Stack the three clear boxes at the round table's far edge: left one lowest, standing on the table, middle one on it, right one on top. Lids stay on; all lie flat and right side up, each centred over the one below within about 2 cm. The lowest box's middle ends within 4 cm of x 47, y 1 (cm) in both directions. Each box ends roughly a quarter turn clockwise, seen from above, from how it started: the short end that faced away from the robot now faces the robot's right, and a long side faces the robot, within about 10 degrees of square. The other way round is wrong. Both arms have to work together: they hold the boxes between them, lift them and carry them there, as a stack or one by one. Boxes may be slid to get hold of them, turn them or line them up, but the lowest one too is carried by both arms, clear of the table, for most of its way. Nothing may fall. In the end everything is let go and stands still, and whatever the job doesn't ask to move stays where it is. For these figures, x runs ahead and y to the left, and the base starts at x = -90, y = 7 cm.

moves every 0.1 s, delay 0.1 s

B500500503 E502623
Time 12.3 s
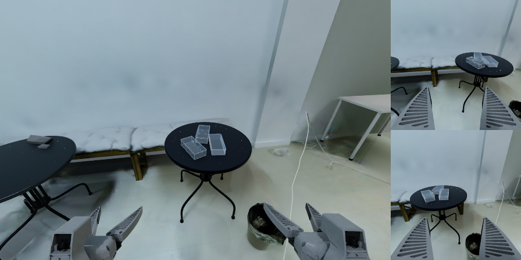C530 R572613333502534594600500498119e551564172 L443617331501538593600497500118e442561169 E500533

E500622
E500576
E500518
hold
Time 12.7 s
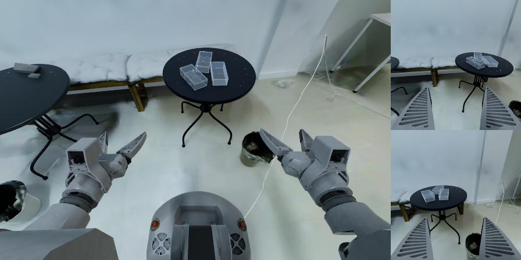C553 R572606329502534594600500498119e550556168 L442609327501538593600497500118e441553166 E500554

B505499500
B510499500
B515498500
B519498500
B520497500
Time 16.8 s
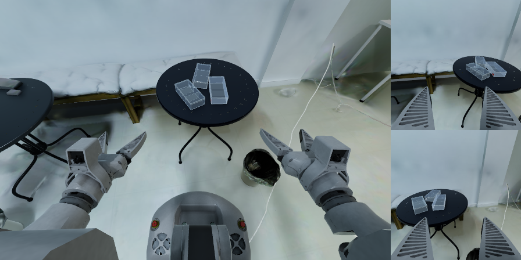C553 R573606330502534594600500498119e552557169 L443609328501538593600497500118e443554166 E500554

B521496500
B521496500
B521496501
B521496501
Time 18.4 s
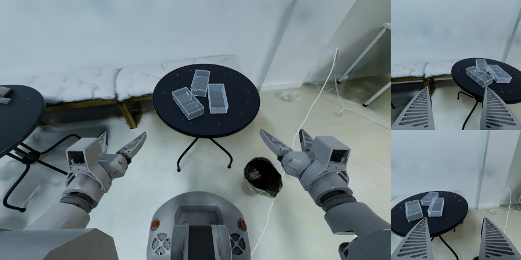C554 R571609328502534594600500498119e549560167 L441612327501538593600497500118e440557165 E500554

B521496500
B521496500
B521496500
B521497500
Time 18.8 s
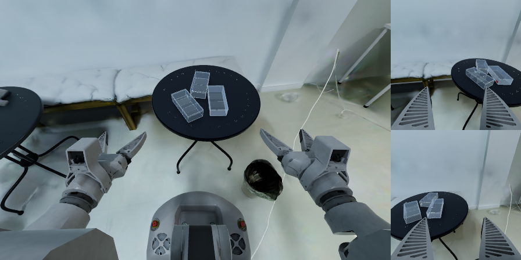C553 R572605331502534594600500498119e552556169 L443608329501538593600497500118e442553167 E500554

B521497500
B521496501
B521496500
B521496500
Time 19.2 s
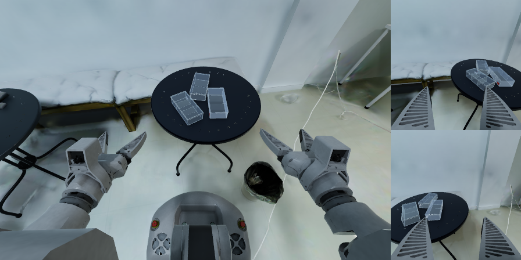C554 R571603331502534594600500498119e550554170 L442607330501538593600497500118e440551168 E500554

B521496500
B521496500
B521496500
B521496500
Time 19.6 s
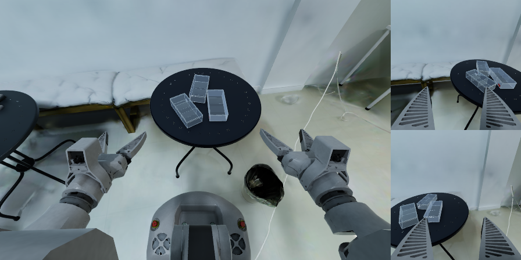C553 R572605330502534594600500498119e551556168 L442609328501538593600497500118e441553166 E500554

B521496500
B521496500
B521496500
B521496501
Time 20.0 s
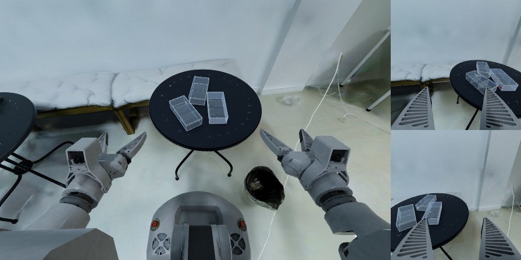C554 R574606331502534594600500498119e552557169 L444610329501538593600497500118e443554167 E500554

B521496500
B521496500
B521496500
B521496500
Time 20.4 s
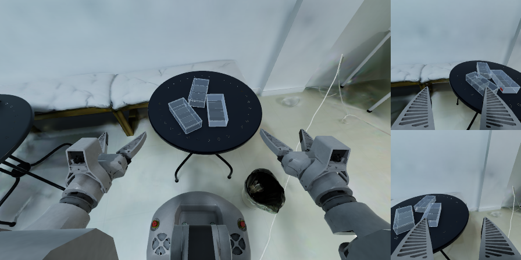C553 R571605328502534594600500498119e549556166 L442608326501538593600497500118e440553164 E500554

B521496500
B521496500
B521496500
B521496500
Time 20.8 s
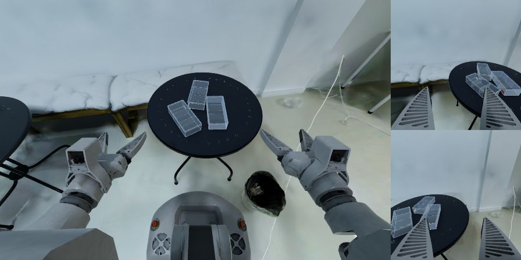C553 R572605325502534594600500498119e550556163 L443609324501538593600497500118e441553162 E500554

B520496501
B520496500
B520496500
B521496500
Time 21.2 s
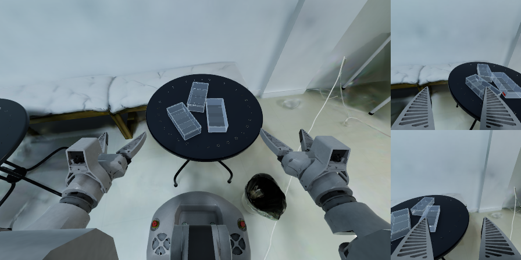C553 R575608329502534594600500498119e552558168 L445611328502538593600497500118e443556166 E500554

B521496500
B521496500
B521496500
B521497500
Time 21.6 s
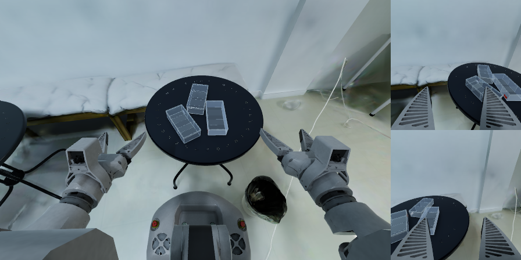C554 R569607325502534594600500498119e548557164 L440610323501538593600497500118e439554161 E500554

B521497500
B521496500
B521496500
B521496501
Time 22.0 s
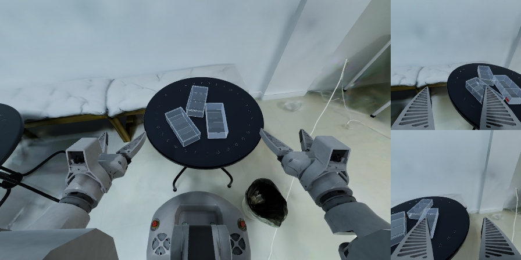C553 R568604328502534594600500498119e547555167 L438607326501538593600497500118e438552164 E500554

B521496501
B521496500
B521496500
B521496500
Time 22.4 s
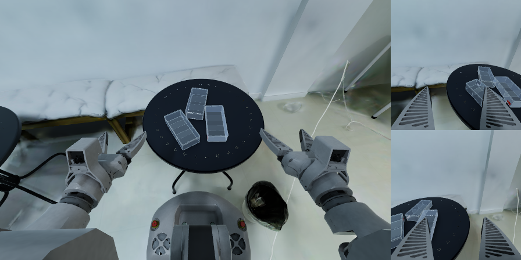C554 R571608329502534594600500498119e550559167 L441611327501538593600497500118e441556165 E500554

B521496500
B521496500
B521496500
B521496500
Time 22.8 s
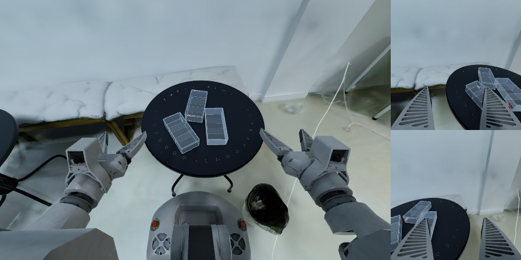C553 R568608330502534594600500498119e545559169 L438611329502538593600497500118e436556167 E500554

B521496500
B521496500
B521496500
B521496500
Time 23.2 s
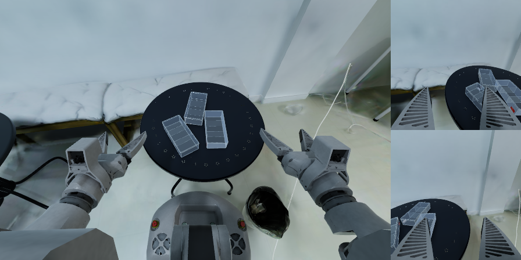C554 R571607328502534594600500498119e549558166 L441611326501538593600497500118e440555164 E500554

B521496501
B521496500
B521496500
B521496500
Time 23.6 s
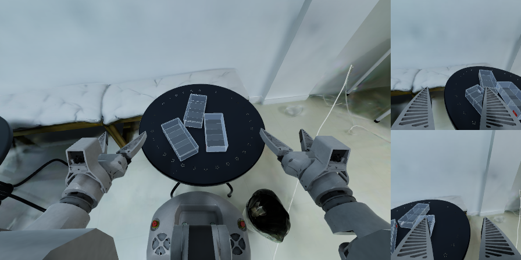C554 R572605330502534594600500498119e550555169 L443608329501538593600497500118e441552167 E500554

B520496500
B520496500
B520496500
B521496500
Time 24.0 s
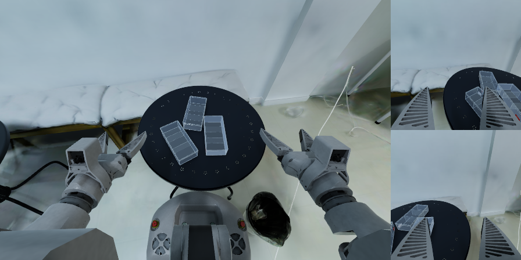C553 R571605329503534594600500497119e548556168 L442609329502538593600497499118e439553167 E500554

B521496500
B521496500
B516497500
B511498500
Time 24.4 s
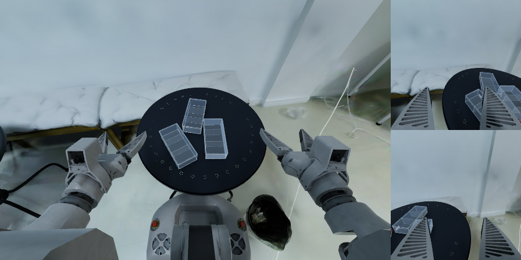C554 R571604327502534594600500498119e550555166 L441607325501538593600497500118e441552163 E500554

B507498501
hold
hold
hold
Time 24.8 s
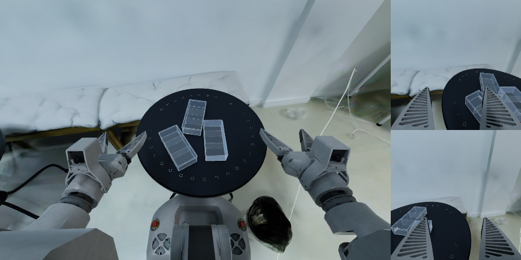C553 R569606328502534594600500498119e548557167 L440609327501538593600497500118e439554165 E500554

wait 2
R494503502500497499500 L501503501500502501500
R489507504499494498500 L503506502500503502500
R481512508499490496492 L506510504499506504492
R474517510499487495492 L508514505499508506492
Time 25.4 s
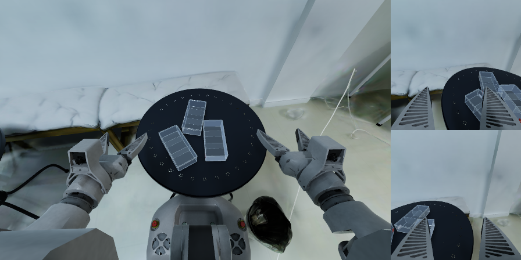C553 R566607329497535594600498504117e551559168 L441611327503538592600499497116e437554166 E500554

R471518512499485495484 L508516505499508507484
R472518512498485495487 L508516506499508507487
R472518512498485494481 L508515506500509507481
R472518512499485494487 L508516506499509506486
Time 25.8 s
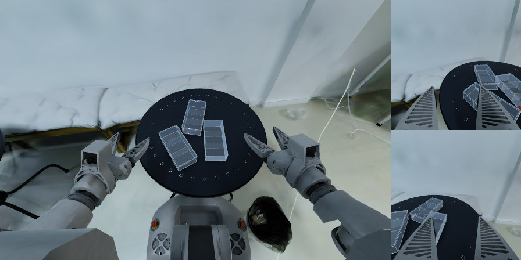C553 R554615333480538590597492524092e561568172 L444618329510541591599508485093e430558169 E500554

R473518512499485494481 L508515506499509506480
R474518512499485494486 L508516506499508507486
R473517513499485494480 L508516505499508507481
R472517513499485495487 L509516505499509506487
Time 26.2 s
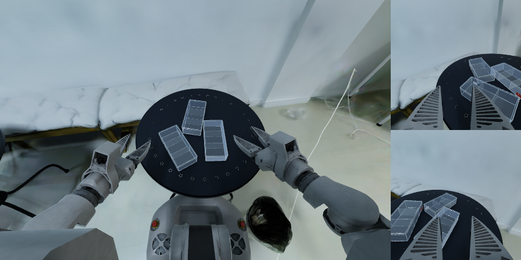C553 R543622337464542584588486545063e572577181 L447624331517543588595517473064e423562173 E500554

R472517513499485495482 L507516506499509507481
R473517513499486494487 L507515506500509507487
R473517513499486494482 L507516506499508507482
R474517513499485494488 L507515506499508507488
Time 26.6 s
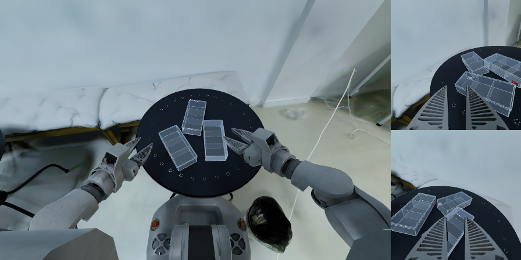C553 R530630341450546574576482562035e582586194 L450631332524547585589524462036e416565178 E500554

R475517514499485494485 L508516506499509506484
R475516515499486494490 L508517506499509506489
R476516515500486494488 L508515506500509507488
R477516516500486494493 L508514506500509507493
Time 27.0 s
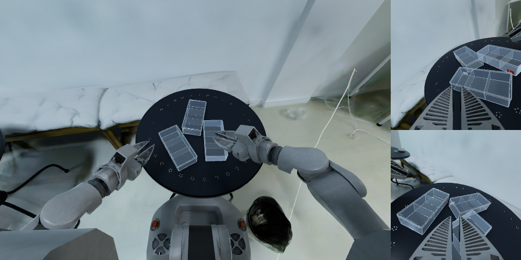C553 R518638344439552560559479578013e589592211 L453638334529551581581531451013e410568185 E500554

R476514517500486494500 L508515506499508507495
R476512518500485494500 L508515507499508507500
R477513518501485494494 L507516506499509506496
R479510520501487495494 L506515506500508506500
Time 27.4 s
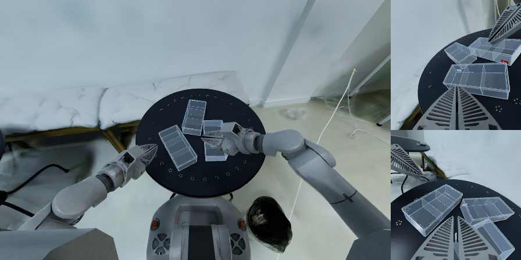C553 R506646347432558544539478589003e593596229 L457645335534555576572537441000e405570192 E500554

R488504516501492497500 L504508505500505504500
R490502515502494497500 L503506504500504503500
R486506509501493497500 L503508504500504504500
R487504510501493498500 L504507504500504504500
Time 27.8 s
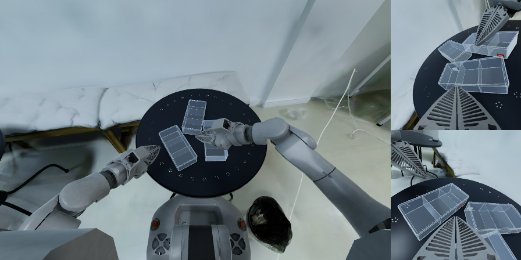C553 R500650351429561535526477594000e592597242 L459649337537557573565541436000e401572197 E500554

R490503509501494498500 L502505504500504503500
R493501507500496498500 L500504503500503502500
R494500506500497499500 L501503502
R495501506500497499500 L502503502500502502500
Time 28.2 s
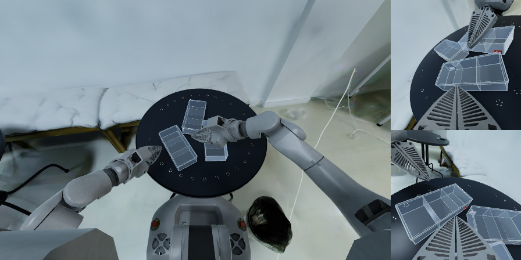C553 R496652353428563530519477595000e590597249 L459651337538559571560543433000e399572200 E500554

R495502505 L501502502
R495501505501498499500 L500502503
R495501503501497499500 L500503502500501501500
R495500503 L500503502500502502500
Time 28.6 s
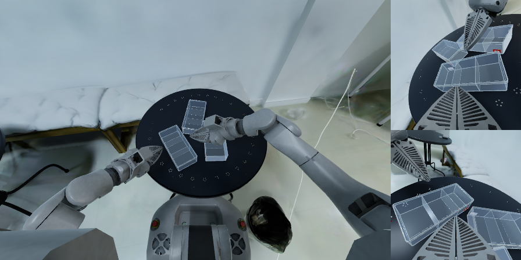C553 R494654354428564527515477596000e589597253 L460652338538559571559544432000e399573201 E500554

R495501504500498499500 L501503502
R496501502 L501501502
R499499503
hold
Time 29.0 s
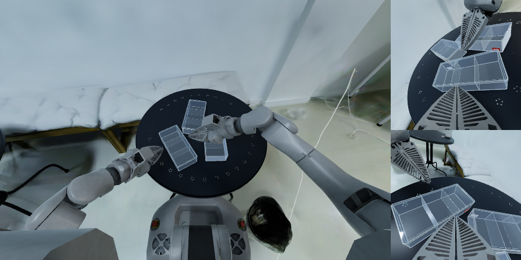C553 R493654355428565525513477596000e588597255 L461653338539560570557544431000e398573203 E500554

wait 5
R500509502 L500511502
R501519503 L501521503499501500500
R499523502 L502522505
R495522499 L504521507
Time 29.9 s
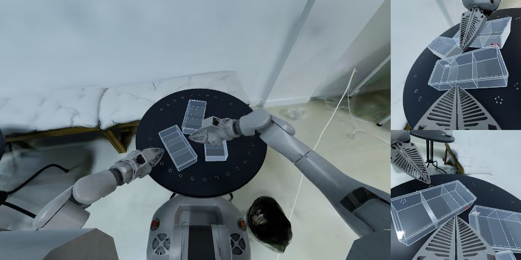C553 R493659355428565525513477596000e587598255 L461659338539561569556543430000e399575205 E500554

R491512496 L508511508
R489503493 L510501509
R488499491500499501500 L509495506502500499500
R489498489499499502500 L508491504
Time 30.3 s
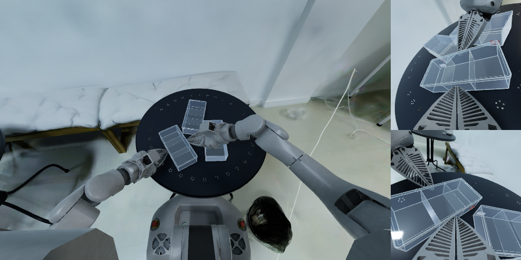C553 R490663354428565526512476596000e585599254 L464664341539561569556544430000e400578208 E500554

R488496487498499502500 L507490501501502498500
R488494486498498502500 L506489499501502498500
R486491481499500502500 L504486495502503498500
R485490475499501502500 L502485491501505498500
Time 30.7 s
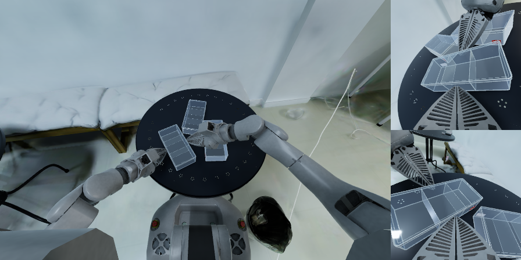C553 R489662353429565527514475596000e584599252 L462662341539561569555545430000e399577208 E500554

R484490469498505502500 L500484490501510498500
R484489466498508502500 L499484490501513497500
R484491466497509503500 L500487492501514497500
R485492468497509503500 L501489496501514498500
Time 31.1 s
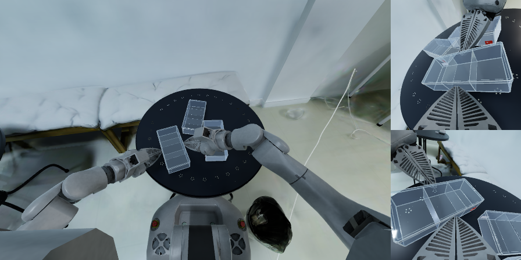C553 R486658345433565536525475593000e584600240 L458658337549561563545544422000e393571210 E500554

R486492471498509503500 L503490501501515498500
R486492473498509503500 L503490504501515498500
R486495474498509503500 L504490507502514499500
R486496476498509503500 L505491509502514499500
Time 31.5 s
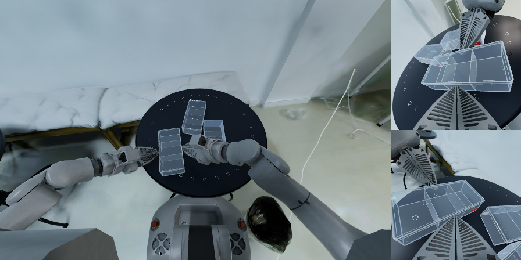C553 R486656340439564546538474589000e580601229 L456658337559561553531543415000e388568217 E500554

R487498476498510503500 L508492508501514498500
R486497477498510503500 L508492509502514498500
R486500477498509503500 L510494509502514498500
R486501478498509503500 L511494509502514497500
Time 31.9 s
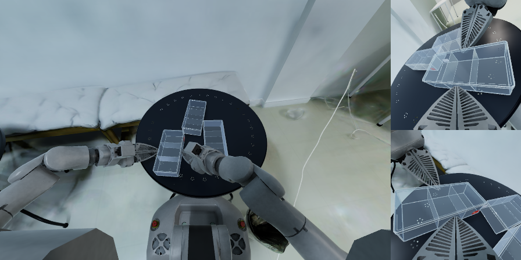C553 R485657335447564556553473581000e574600217 L456659339567562541515543411000e385568230 E500554

R485502479498509503500 L512495509502514497500
R485503479499509504500 L513496509502514498500
R486504481499507504500 L514496508503512498500
R485505484499505504500 L514495508503509497500
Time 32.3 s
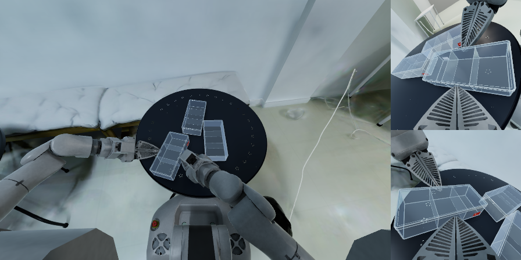C553 R485659330457564563565473571000e567597207 L458662341573563527498542409000e386570244 E500554

R486503489499503503500 L513497504502507497500
R487501492499501503500 L512498501501505497500
R490499496 L509498499501503498500
R491498497 L507498498
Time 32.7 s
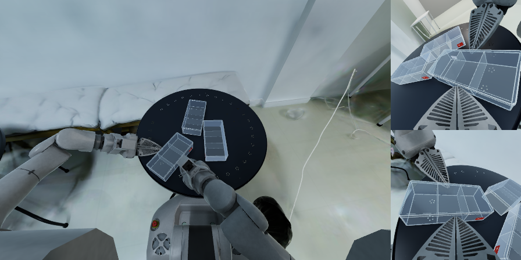C553 R484663327459565564568475568000e563595202 L459663344575561524493543410000e388572251 E500554

R495499497500500502500 L504499499501501499500
R499500497500500501500 L501498502
R504499494 L497497505
R509498491 L493496509
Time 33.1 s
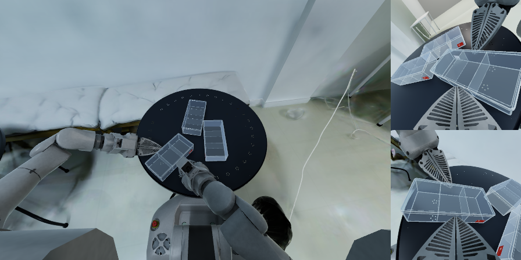C553 R483663325458564564568475569000e563594201 L459663344576561523492544410000e388572251 E500554

R514492497500498499500 L490488505501497500500
R516485505501496499500 L489481498502494500500e485482479
R518483515504491497500 L489484484501489502500e480472457
R515483518506486495500 L489488477501485505500
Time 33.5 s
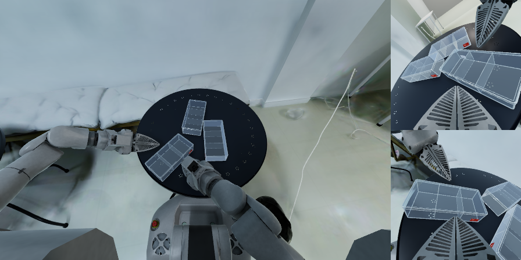C553 R487659325455564563564474572000e569594202 L454656347574560531498547412000e385568247 E500554

R511484521508484495500 L496497467499484505500
R507487520508483495500 L500504463499483505500
R505490518508483495500 L502505466499482504500
R505492519508483494500 L503504467499482503500
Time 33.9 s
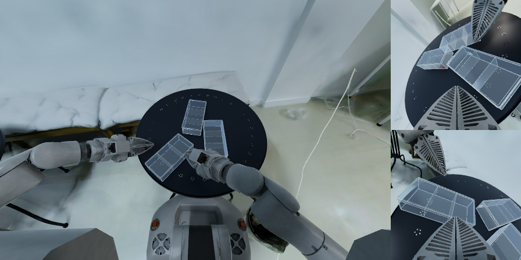C553 R490653332445561557544463582000e583596213 L450651341559564550516552416000e382558224 E500554

R504494518507483494500 L501502472501482503500
R504494520507483495500 L501500475502481504500
R503495520508483495500 L501499478501481504500
R502495520508483495500 L501499479501481503500
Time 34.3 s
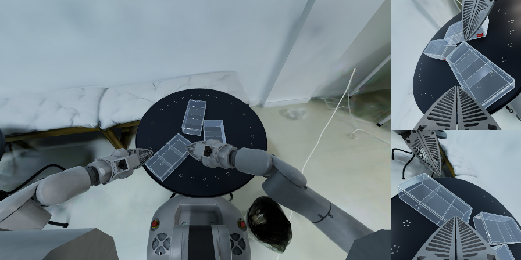C553 R491651338436560548520452586000e593596227 L451651331539565565533556424000e387558205 E500554

R501495519508483495500 L499498481503481504500
R501495519508483495500 L498498481503481504500
R500496518508483495500 L497498482502481504500
R500496519508483495500 L497499483502480504500
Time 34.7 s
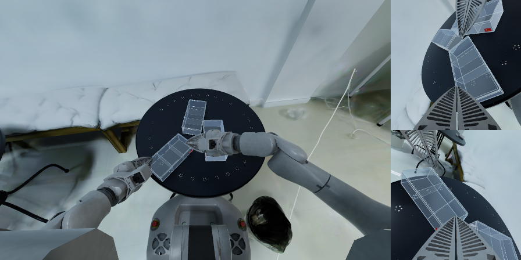C553 R490651345430560538495443582000e598594241 L451651323517564575548561437000e397562193 E500554

R499497520507483495500 L496498484503480504500
R499497522508484496500 L495498485504480505500
R499495523508485497500 L496500486503482504500
R499497519506488497500 L496502488502486503500
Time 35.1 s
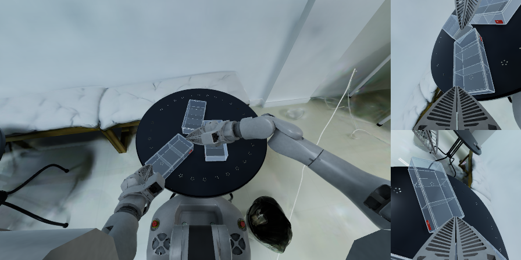C553 R490651352426562525470436570000e597592257 L452650315489561579559568456000e414572186 E500554

R499496517505490497500 L496501490502488503500
R498497511503494498500 L497501493501492502500
R499497510502497499500 L498502495500495501500
R499500507502497500500 L498501496501497501500
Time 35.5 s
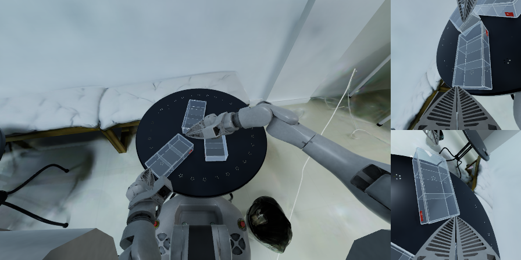C553 R490651356426564521462434565000e595591266 L451650312479559578561570464000e424576183 E500554

R500501507502497500500 L498501496501497501500
R500500506501498500500 L500503495500497500500
R499500506501498499500 L500503494
R499500506501497499500 L499502494500497501500
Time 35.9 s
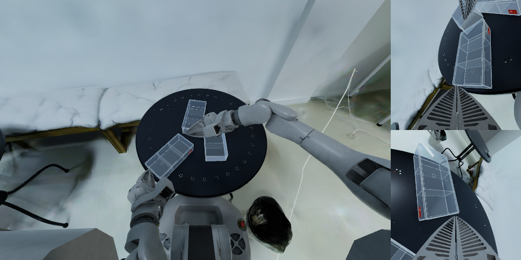C553 R490652358425564519459433562000e594590269 L451651310475557578562571467000e427577183 E500554

R499499505 L500502495
R500499504 L499502497
hold
hold
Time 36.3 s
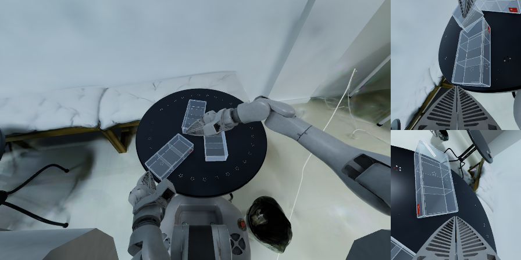C553 R490652360425564518457433561000e593590271 L451651309473557578562572469000e429576182 E500554

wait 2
R502499498501503500500 L496500503500503500500
R505499497501507500500 L493500507500506500500
R506513499500506500500 L498511505500505499500
R504527499 L502523501
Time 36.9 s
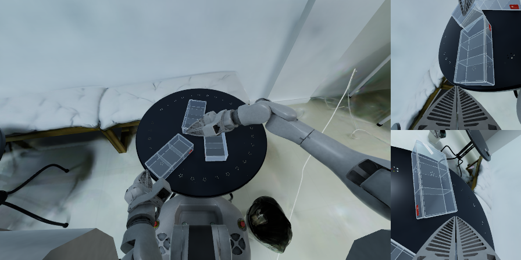C553 R490652360426564522460432561000e594591268 L448652311476557579561572466000e425576183 E500554

R500528496 L504526502
R496524493 L505523506
R493514490 L507512510
R491505488 L509502512
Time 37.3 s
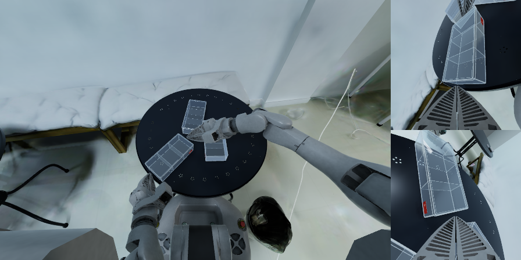C553 R490661358427564523460432562000e592592266 L450661311477558579560572465000e425578184 E500554

R490500488499499501500 L508497510
R490499488498499502500 L507494508501501499500
R490496490 L506492508
R489493492 L505489509502501498500
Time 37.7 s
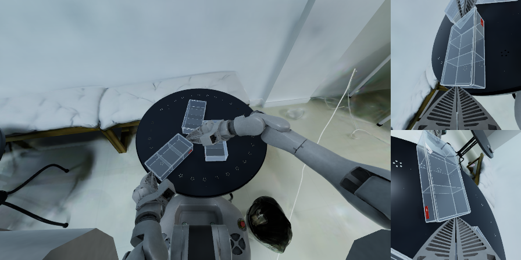C553 R489662357427564523460432562000e591593265 L451662313477558578560572465000e427580186 E500554

R487484496 L502481513502501498500
R484475500 L500474516502502499500
R483468503499500502500 L498468520503503499500
R484466504499501502500 L498466522502504498500
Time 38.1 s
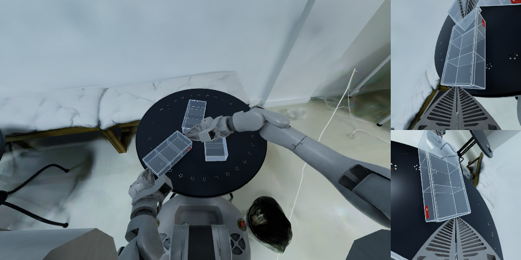C553 R487657359428565523460433563000e591593267 L448656316477558578560571464000e425580187 E500554

R486467506499502503500 L499467526502504499500
R489469508499503503500 L500469529502505499500
R493473510499504503500 L503474532502506499500
R495477512499505503500 L505476535502506499500
